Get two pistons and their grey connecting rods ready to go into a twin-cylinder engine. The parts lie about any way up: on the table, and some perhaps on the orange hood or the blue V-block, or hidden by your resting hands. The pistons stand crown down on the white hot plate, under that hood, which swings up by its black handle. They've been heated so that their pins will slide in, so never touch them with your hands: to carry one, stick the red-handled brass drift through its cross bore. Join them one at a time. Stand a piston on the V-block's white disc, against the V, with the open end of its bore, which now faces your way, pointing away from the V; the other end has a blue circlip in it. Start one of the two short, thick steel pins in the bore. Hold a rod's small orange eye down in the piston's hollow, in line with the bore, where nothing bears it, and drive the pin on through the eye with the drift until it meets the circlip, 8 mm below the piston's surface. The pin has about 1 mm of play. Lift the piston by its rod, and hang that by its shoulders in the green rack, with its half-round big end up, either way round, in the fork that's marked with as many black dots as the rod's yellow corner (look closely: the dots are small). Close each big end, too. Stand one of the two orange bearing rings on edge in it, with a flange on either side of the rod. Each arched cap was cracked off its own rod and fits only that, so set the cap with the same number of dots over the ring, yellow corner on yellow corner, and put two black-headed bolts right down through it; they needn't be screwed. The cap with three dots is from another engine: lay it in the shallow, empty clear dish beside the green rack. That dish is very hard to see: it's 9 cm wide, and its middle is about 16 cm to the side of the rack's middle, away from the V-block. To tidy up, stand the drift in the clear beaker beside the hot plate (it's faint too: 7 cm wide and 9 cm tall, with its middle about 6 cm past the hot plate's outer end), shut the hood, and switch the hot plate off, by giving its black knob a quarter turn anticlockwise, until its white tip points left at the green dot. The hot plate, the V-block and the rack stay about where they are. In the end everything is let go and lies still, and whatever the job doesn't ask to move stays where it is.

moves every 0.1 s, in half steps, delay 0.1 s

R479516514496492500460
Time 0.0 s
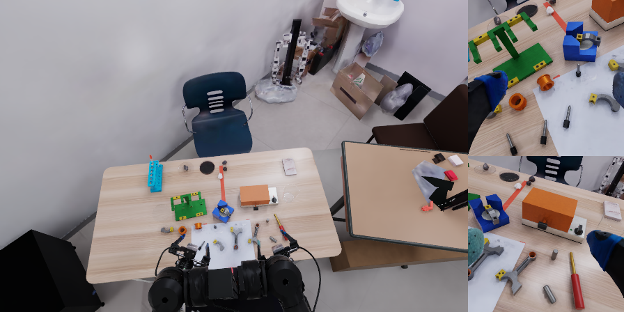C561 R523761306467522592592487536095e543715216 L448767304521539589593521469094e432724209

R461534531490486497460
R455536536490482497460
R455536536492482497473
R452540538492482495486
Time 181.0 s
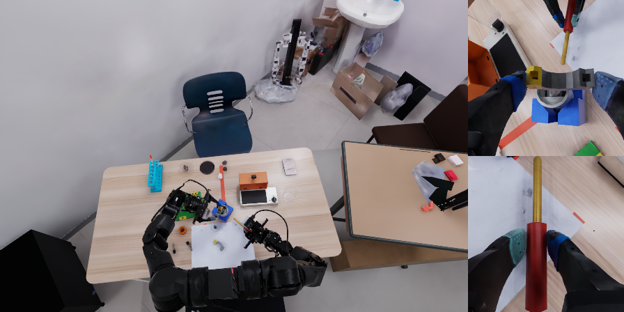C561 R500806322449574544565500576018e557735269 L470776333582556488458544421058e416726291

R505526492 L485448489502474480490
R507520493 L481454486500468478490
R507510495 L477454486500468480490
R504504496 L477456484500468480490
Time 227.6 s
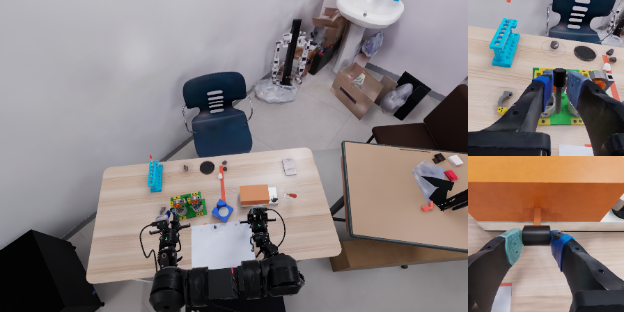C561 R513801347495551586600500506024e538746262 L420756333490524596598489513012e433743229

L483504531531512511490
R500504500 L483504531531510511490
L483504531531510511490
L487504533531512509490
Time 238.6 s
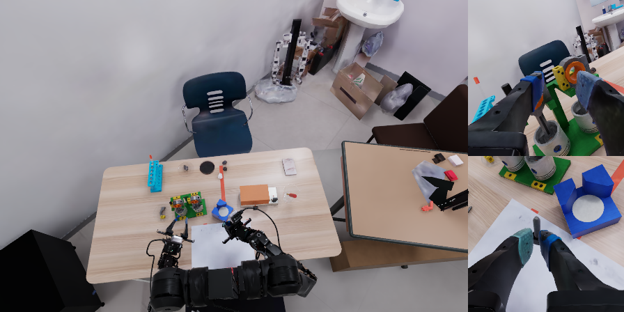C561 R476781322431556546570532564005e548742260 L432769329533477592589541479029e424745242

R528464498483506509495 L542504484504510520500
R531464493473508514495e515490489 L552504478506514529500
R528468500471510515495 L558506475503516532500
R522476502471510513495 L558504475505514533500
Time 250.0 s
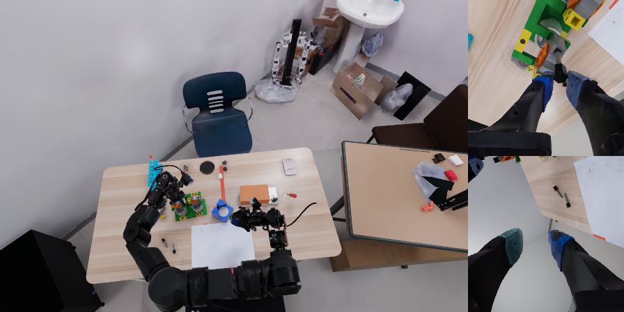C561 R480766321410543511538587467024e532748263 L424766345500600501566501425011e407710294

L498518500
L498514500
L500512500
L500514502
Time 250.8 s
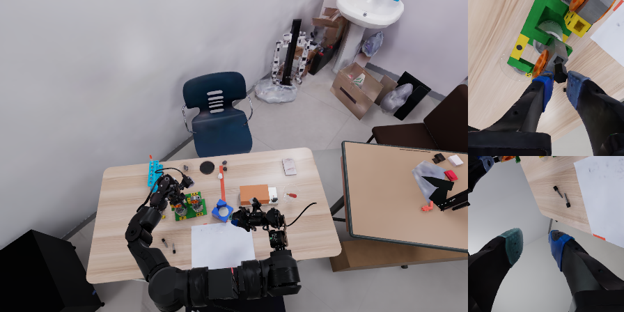C561 R480766321410543511538587467024e532748263 L424771345500600501566501425011e408712294

hold
hold
L500502502500500500514
L500500502500500500511
L500500500500500498508
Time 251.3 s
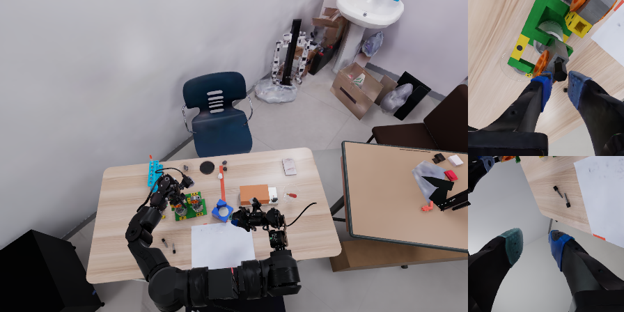C561 R480766321410543511538587467024e532748263 L424772345500600501566501425018e408712294

hold
hold
hold
L500464500
L500430500502500502500
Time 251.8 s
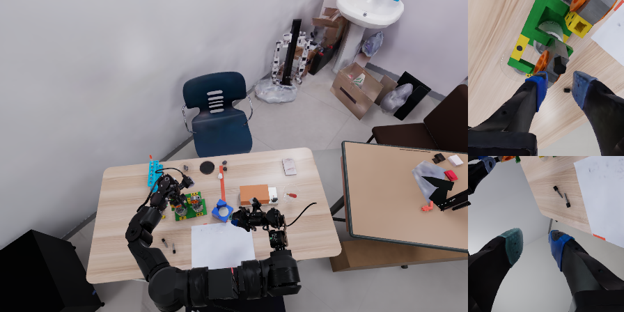C561 R480766321410543511538587467024e532748263 L424771344500600500566500425022e408712293

L495452492509508513500
L494496477512518521500
L492526459510524525500
L496532455510526525500
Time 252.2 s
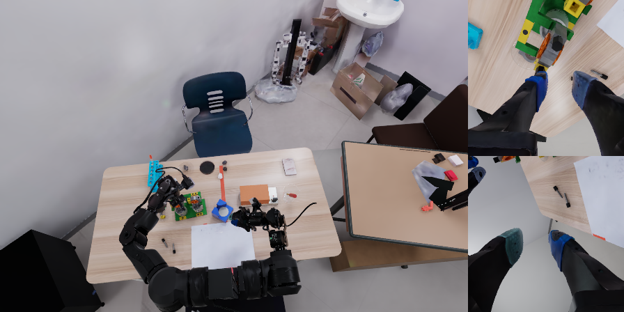C561 R480766321410543511538587467024e532748263 L422765342490599507560511421022e404710291

L496528459510526525500
L498528460510526525500
L496526459508528523500
L496528457504532520500e487530463
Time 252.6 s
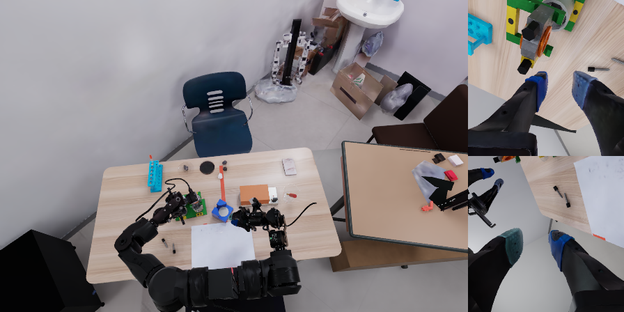C561 R480766321410543511538587467024e532748263 L421771335473595518541528413022e400713285

L495526461504532518500e490532459
L498528460503530514500
L495526461501532516500
L494526459501534516500
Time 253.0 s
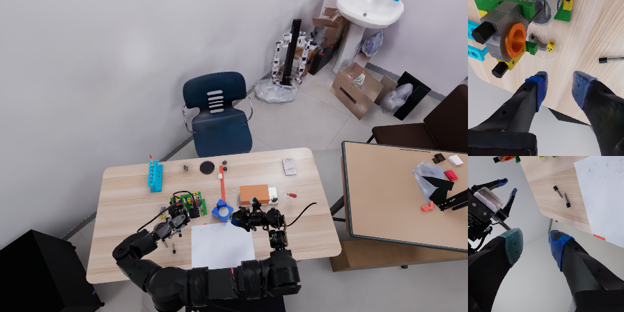C561 R480766321410543511538587467024e532748263 L419776328466590529516536408022e398717278

L495526461499534514500e490518457
L493526461499534516500e492520455
L497526462497532512500
L498526460495534512500
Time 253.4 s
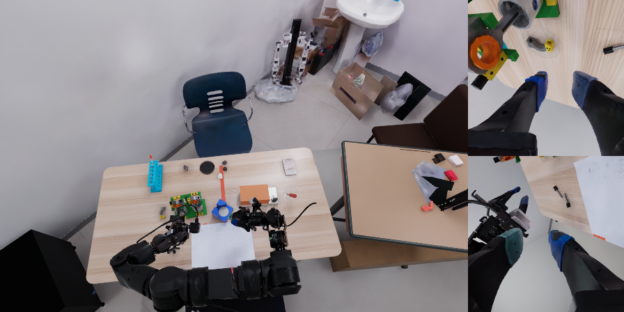C561 R480766321410543511538587467024e532748263 L418781321465585539488537408022e396719271

L495524463493536511500
L495526461491536511500e491502461
L493522465493534511500e492502459
L493524461491532509500
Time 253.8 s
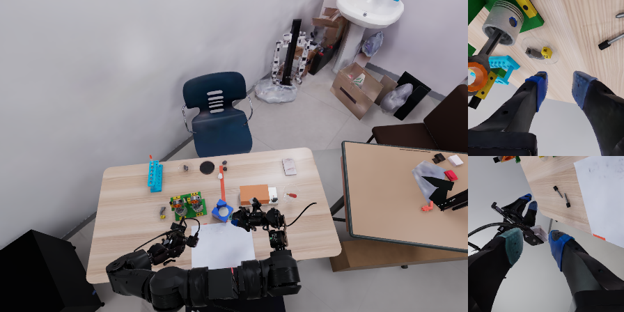C561 R480766321410543511538587467024e532748263 L417786315469584545461531414022e394718265

L491522465491534509500
L489524465491534511500
L491524465491534511500e494494475
L491524465489534511500e496496474
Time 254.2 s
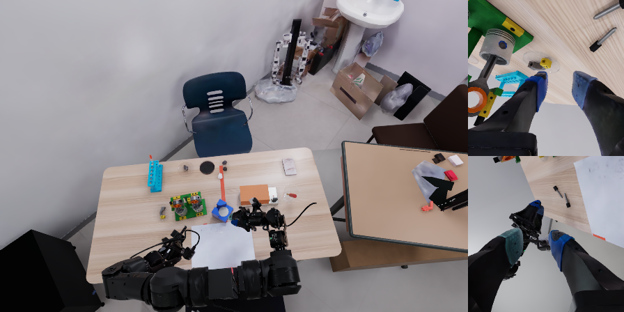C561 R480766321410543511538587467024e532748263 L416790309475584548438524426022e392716261

L487524465489530511500
L489522467489532511500
L491522467487532511500
L490520471489532509500
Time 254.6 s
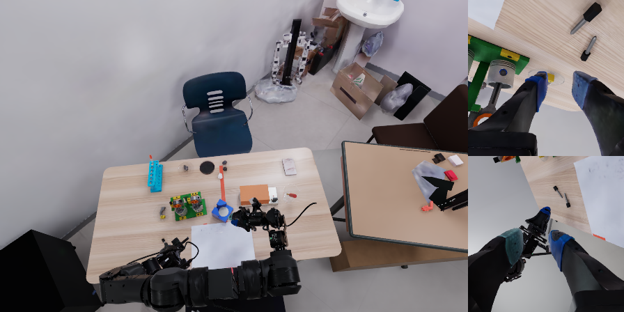C561 R480766321410543511538587467024e532748263 L416795303481586547420514442022e391714257

L488516481491530509500e497496484
L488516481491524509500e500500482
L490514481493518507500
L491508487496510504500
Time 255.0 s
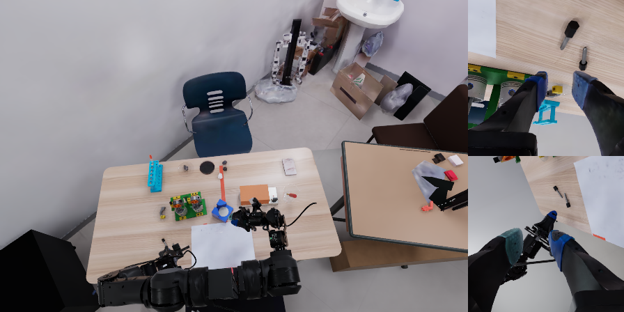C561 R480766321410543511538587467024e532748263 L415798299486588545409507459022e391713255

L491506491498510504500
L493506491495514506500
L493508487493514505500e501502486
L493506493497514506500e501502484
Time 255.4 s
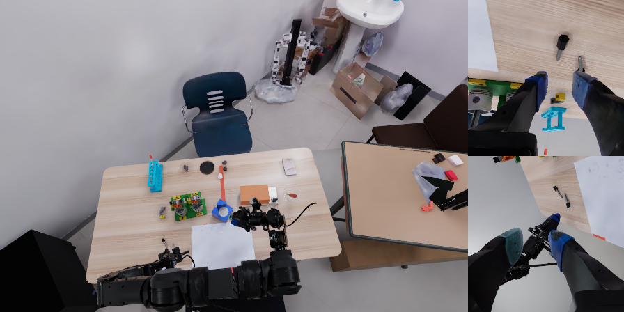C561 R480766321410543511538587467024e532748263 L415800296488589543405503468022e391713255

L491508489497510506500
L495506492498504502500
hold
hold
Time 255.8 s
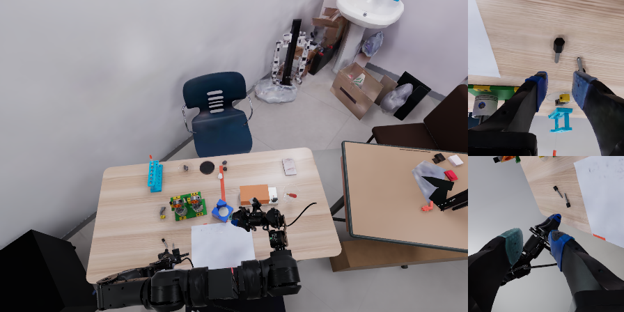C561 R480766321410543511538587467024e532748263 L414801295489590543403501474022e391714253

L496500500
L496500500
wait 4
L499518506498502500507
L497532510498502500507
L503526510
L503520512
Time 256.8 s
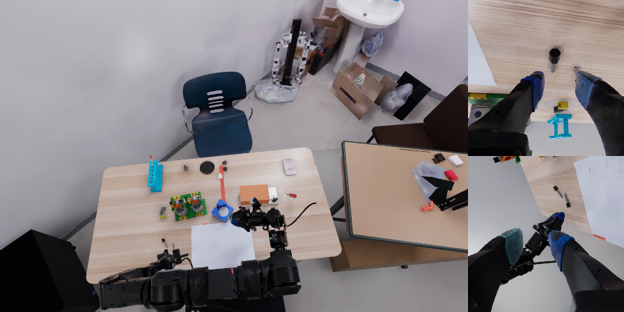C561 R480766321410543511538587467024e532748263 L413805295489590541403500474028e392716254

L503520512
L503518510
L501516510
L503510508
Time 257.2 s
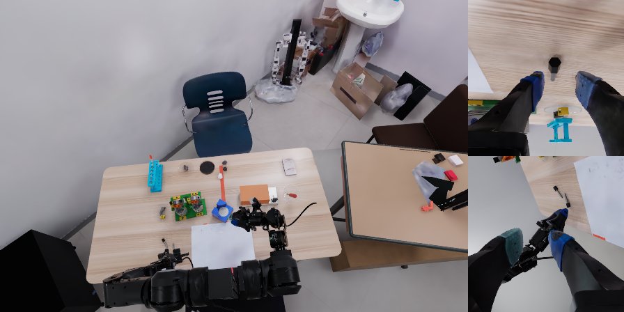C561 R480766321410543511538587467024e532748263 L412809296488590542403500474028e393718254

L503508510
L505512510
L505514510
L505510508
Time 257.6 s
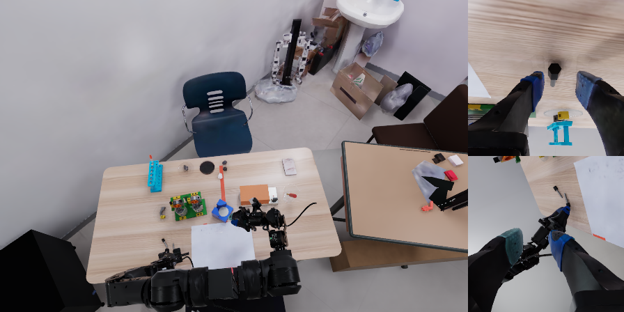C561 R480766321410543511538587467024e532748263 L412811297488590542403500474028e394720255

L505504507
L507500507
L507500507
L507500507
L506500505
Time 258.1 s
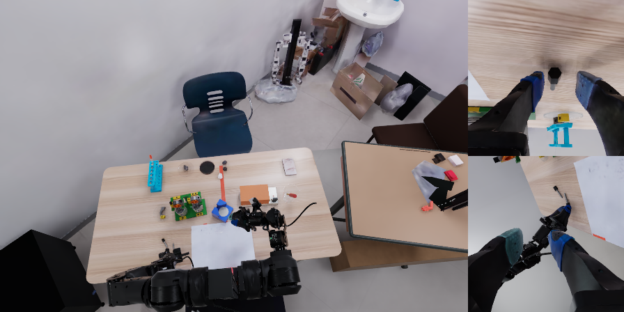C561 R480766321410543511538587467024e532748263 L412812298488590542403500474028e394721255

L504500502
hold
hold
hold
hold
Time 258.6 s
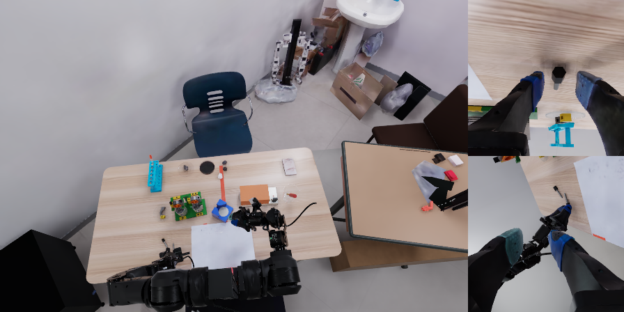C561 R480766321410543511538587467024e532748263 L413812298489590542403500474028e394721256

L500500500500500500472
L500500500500500500472
L500500500500500500485
L500500500500500500489
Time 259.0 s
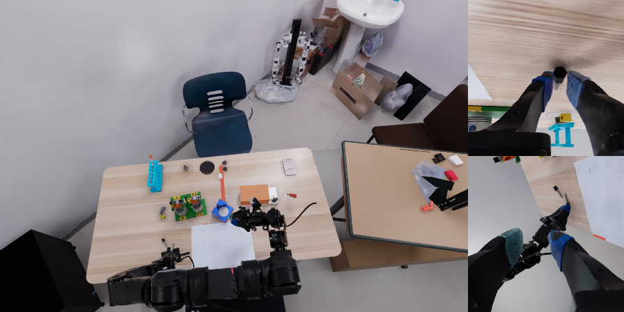C561 R480766321410543511538587467024e532748263 L413812298489590542403500474012e394721255

L500500500500500500489
L500500500500500500489
L500464502
L498430502500496500490
L498438518499484492490
L505464533497472484490
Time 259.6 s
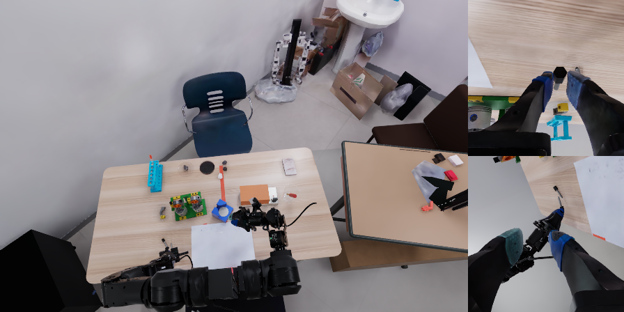C561 R480766321410543511538587467024e532748263 L412805298488591540404500472012e392717255

L504474543498468482490
L502478540496466482490
L502478540496468480490
L505480537496470480490
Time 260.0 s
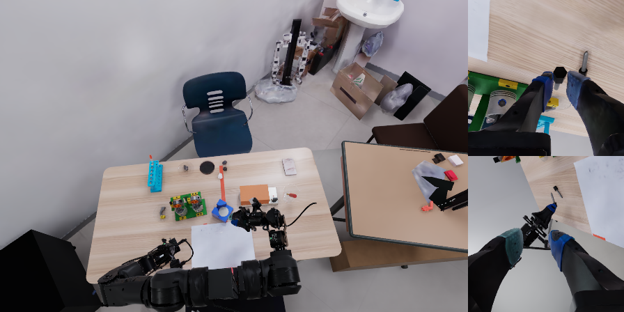C561 R480766321410543511538587467024e532748263 L413800304492594533414510451012e392715256

L503480532494470479490
L510480529492472477490
L510478523492474475490
L512478519490474473490
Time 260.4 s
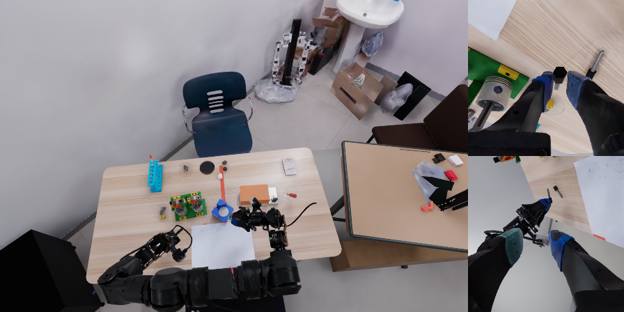C561 R480766321410543511538587467024e532748263 L416797308502596526428519433012e392716257

L511478517490474473490
L508476519490476473490
L513476517492474473490
L512474519494472477490
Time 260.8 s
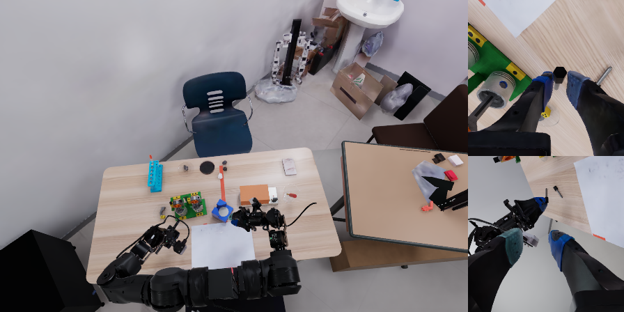C561 R480766321410543511538587467024e532748263 L419793311518596520446526420012e392715259

L520472520494472479490e494480518
L522470522496470482490
L526464528501468484490
L532460529503466486490
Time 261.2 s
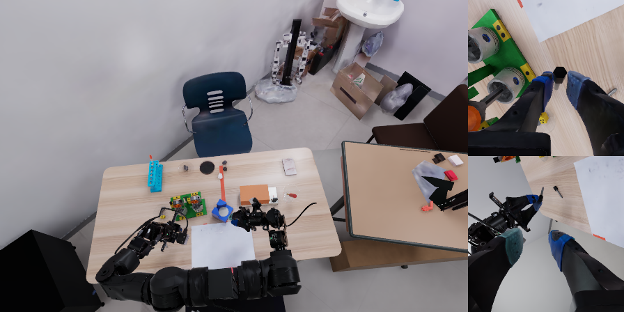C561 R480766321410543511538587467024e532748263 L425787315529593521470530410012e391713261

L536460529501468486490
L536460529501468484490
L533460535502470480490
L531458537502472478490
